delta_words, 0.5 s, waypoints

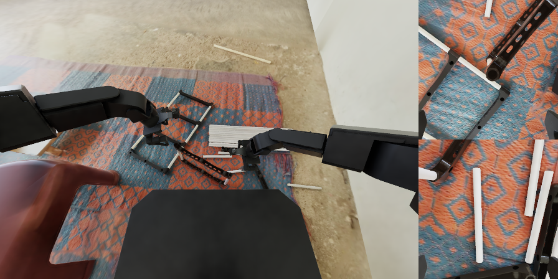R 157 613 236, -27 96 -1, -8 -2 100, 99. L -178 459 290, 25 97 4, 17 -1 -99, 99. Base. Camera 771, 0 87 49, 100 0 0

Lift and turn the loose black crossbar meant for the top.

R left 2 down 4 near 6 ccw 2 open 1 L right 0 tipaway 0 close 1 B500500500
